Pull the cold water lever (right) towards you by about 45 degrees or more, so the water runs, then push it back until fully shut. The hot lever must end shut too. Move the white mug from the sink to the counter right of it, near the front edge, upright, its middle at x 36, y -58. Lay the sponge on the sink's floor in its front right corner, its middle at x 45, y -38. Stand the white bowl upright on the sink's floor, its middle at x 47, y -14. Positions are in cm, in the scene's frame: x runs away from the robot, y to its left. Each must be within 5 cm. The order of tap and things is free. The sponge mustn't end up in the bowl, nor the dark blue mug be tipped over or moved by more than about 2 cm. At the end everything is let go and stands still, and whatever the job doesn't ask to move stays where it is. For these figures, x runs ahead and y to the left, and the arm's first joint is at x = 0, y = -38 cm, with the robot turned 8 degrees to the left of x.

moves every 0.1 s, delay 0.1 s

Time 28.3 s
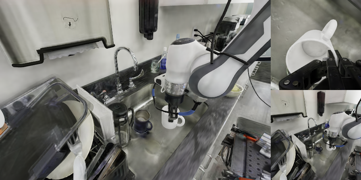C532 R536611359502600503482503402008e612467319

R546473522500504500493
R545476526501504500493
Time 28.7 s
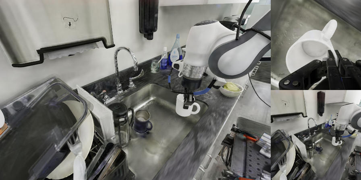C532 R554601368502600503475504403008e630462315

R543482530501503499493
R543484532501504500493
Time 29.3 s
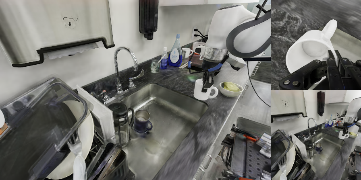C532 R583591389503600505466506406008e647462310

R544490533500505500493
R533504525500505501493
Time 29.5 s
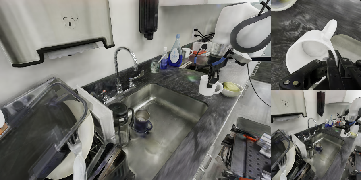C532 R592590396503600505463506407008e649462309

R521519517499505501493
R506526507500503501493
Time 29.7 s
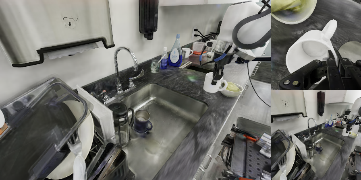C532 R598593399503600505459505409008e647462312

R500520504
R498509501
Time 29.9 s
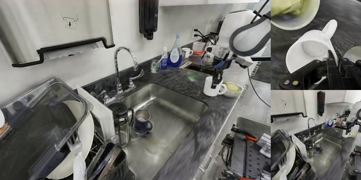C532 R598597400503600505458505409008e645462314

R500507499
R499505501
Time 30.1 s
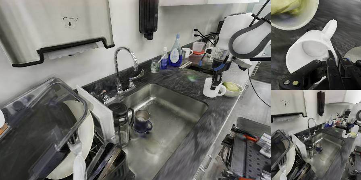C532 R598599400502600505458505409008e643462315

R498502501
R498499501500500500527
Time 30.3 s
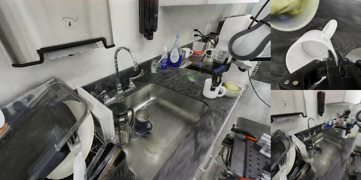C532 R598600400502600505458505409008e643462316

R499499501500500500527
R499499501500500500525
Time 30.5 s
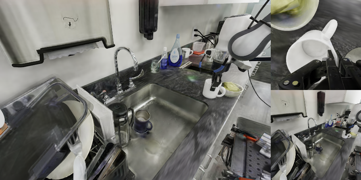C532 R598600400502600505458506409013e643462316

R500500500499500500515
R500500500499500500506
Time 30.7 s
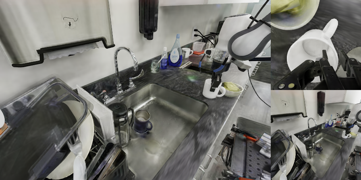C532 R598600400502600505458506409034e642462316

hold
hold
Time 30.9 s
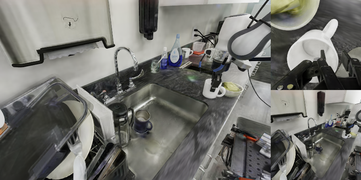C532 R598600400502600505458505409034e642462316

R499490499
R499480499
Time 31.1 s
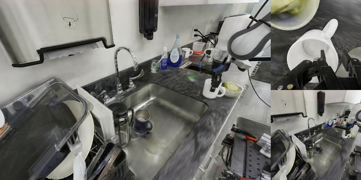C532 R598599400502600504458505409034e643462315

R505464495501500498500
R513458492501500496500
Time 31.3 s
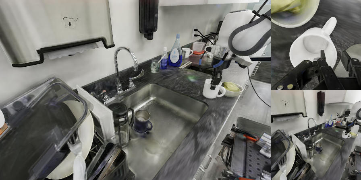C532 R598593400503600504459505409034e648462311

R533475487501500492500
R549497483501500490500
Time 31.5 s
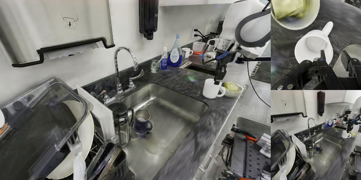C532 R603585398507600505459507409034e653463305

R547516487502501489500
R535516492503501491500
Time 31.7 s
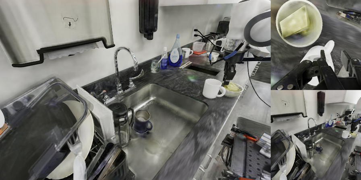C532 R612587395513599505459510409034e655464302

R516508499503501494500
R505503500
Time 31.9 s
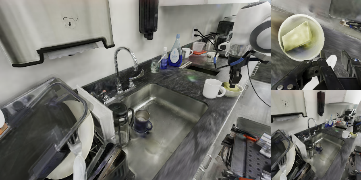C532 R617590394519598506459514410034e655464300

hold
hold
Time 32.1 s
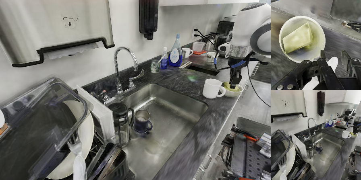C532 R618591394520598507459515410034e654464300

hold
hold
hold
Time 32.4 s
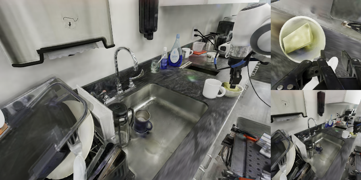C532 R618591394520598507459515410034e655464300

hold
hold
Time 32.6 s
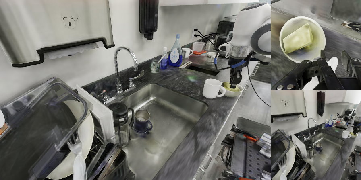C532 R618591394520598508459515410034e655464300

hold
R504509502
R508518504
R513530506500501498500
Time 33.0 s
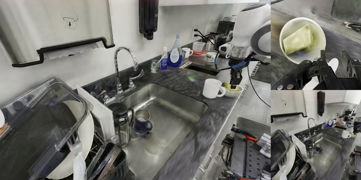C532 R620593394520598507459515410034e653463302

R514533508
R510528507501500498500
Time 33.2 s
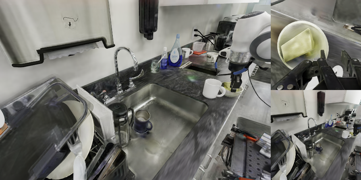C532 R622598395522597507459516410034e650463306

R506522505
R503514502
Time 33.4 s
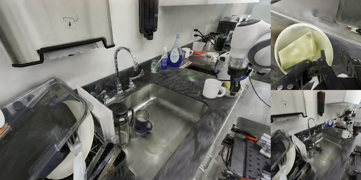C532 R624604396523597508459517410034e646462311

R503511502
R502505502500500500466
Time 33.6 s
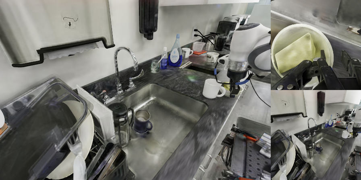C532 R624607396523597508459517410034e644462313

R501502502500500500466
R500500502500500500470
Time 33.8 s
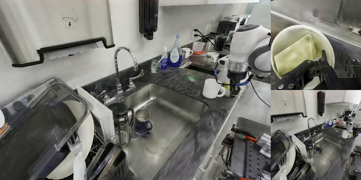C532 R625607396523597508459517410025e644462314

R500501501500500500480
R500502499500500500487
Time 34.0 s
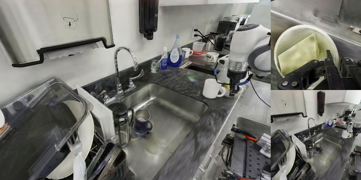C532 R625607397523597508459517411013e644462314

R500502499500500500487
R500502499500500500487
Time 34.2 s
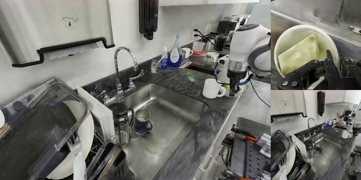C532 R625607397523597508459518411013e644462314

R500502499
R500502499
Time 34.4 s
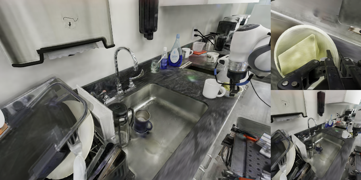C532 R625607397523597509459518411013e644462314

R500502499
R498494498
R495485497
R493468492499505500490
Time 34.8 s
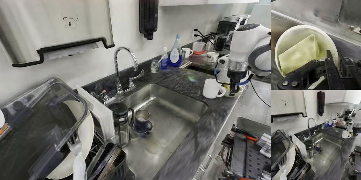C532 R624605397523597509459518411011e645462313

R493458488499510500491
R493454486500511500491
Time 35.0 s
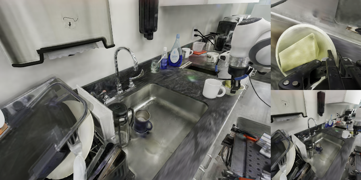C532 R623599395524597507455518413009e649463306

R491458484501509500491
R493478490500505500491
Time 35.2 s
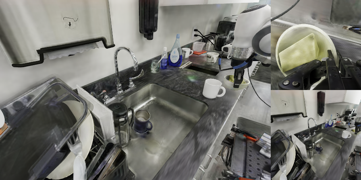C532 R622589392524597506448518417009e655464298

R496493497
R499503502
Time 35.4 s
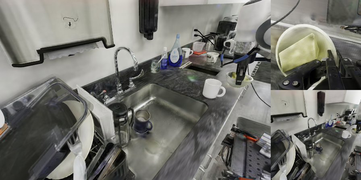C532 R621585390525597506446519418009e657465294

R499501502
R499498502
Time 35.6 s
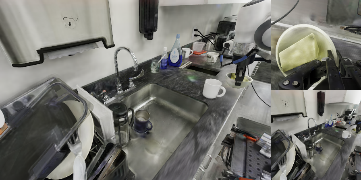C532 R621586390525597506446518418009e657465295

hold
hold
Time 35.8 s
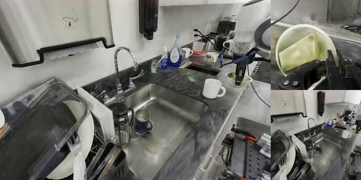C532 R621586390524597506446518418009e657465295

hold
R493489494
R487479487501500500491
R472475477502495500491
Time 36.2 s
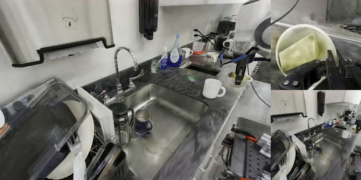C532 R618582388524597506446518418009e659466292

R462480472502491500491
R452496472501491500491
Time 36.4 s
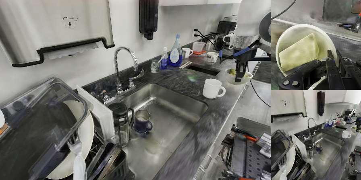C532 R613578384524597508450520416009e662467289

R451505475502493500491
R450514478501494500491
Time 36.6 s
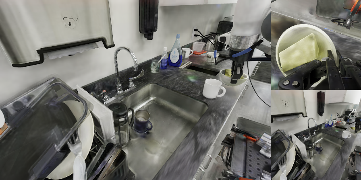C532 R601578378523597511457521412009e662467290

R450516478501495501491
R450518480501496501491
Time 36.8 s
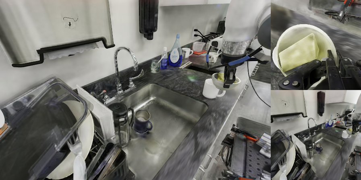C532 R593581374522597513459521411009e660466293

R450518481502496501491
R450520480501497501491
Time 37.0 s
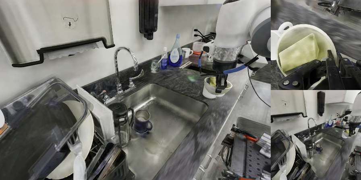C532 R583584370521597515462522410009e654464297

R450521481501497501491
R451522481501497500491
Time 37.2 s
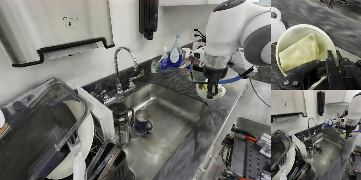C532 R573588365520597516464522409009e647462302

R452524481501497500491
R453525481501497501491
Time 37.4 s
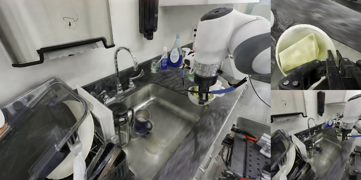C532 R563593361519597517467523408009e638462306

R453526482501497501491
R455528482501498501491
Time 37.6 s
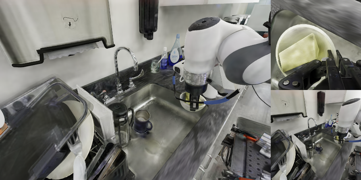C532 R551599356518597518469523408009e627463311

R455529481501498501491
R456531482502497501491
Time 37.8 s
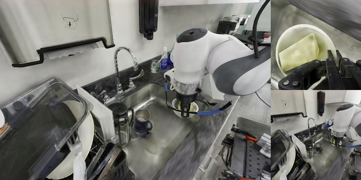C532 R544604353517597518470523407009e620464314

R458532482502497501491
R459535481
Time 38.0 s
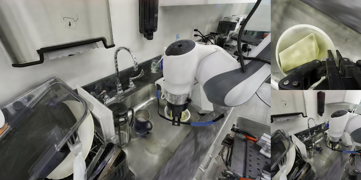C532 R536610349516597520472523407009e610467317

R460536482502498501491
R461538482502498501491
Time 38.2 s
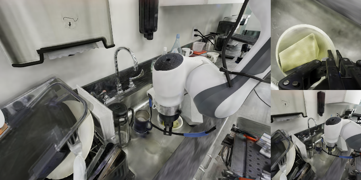C532 R525619344515597521474524407009e599473321

R462539482502498501491
R472538487
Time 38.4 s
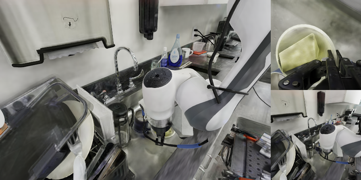C532 R518627340514597522475525406009e590479322

R479537492
R491528497
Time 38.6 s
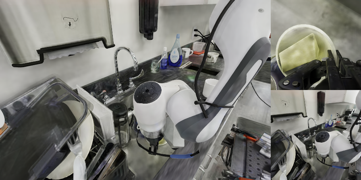C532 R514635337514596522475525406009e583484323

R496521500
R499512501
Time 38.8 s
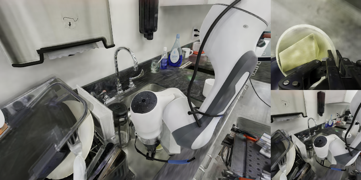C532 R513638337514596522475525406009e581487323

R499510500
R499507500
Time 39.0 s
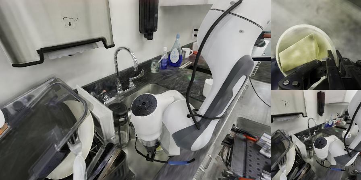C532 R513641337514596522475525407009e579488323

R500504500
R500501500501499501519
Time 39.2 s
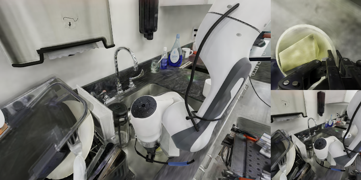C532 R513642337514596522475525407009e579489323

R500501500501499501519
R501501500501500500518
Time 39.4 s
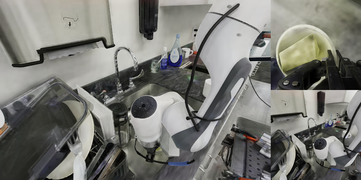C532 R512642337513596523476526407019e579489323

R502501500500500500509
R502501499
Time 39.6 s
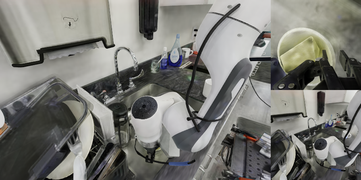C532 R512642338513596523475526407028e579489323

R501501499
R502502499
R501502499
R501502499
hold
R501501499
R501501499
R501501500
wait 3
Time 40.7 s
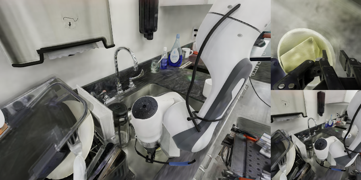C532 R512642338513596523475526407028e579489323

R499492498
R498482496
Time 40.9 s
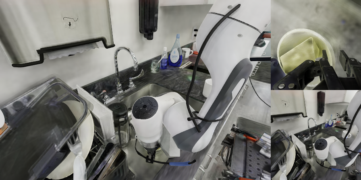C532 R512642337513596523475526407028e579489323

R498464496499501501513
R500453496499502503513
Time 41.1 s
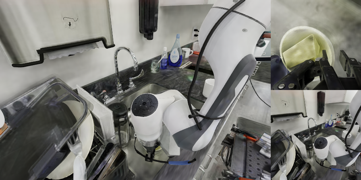C532 R511637337512596523475526407030e581486322

R504463508497512505525
R509479517494522506516
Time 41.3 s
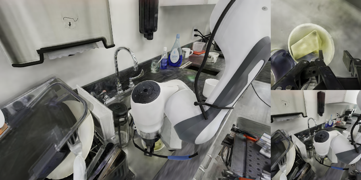C532 R511627337510597522470524408041e587481321

R506496520493526504517
R503497516494526504507
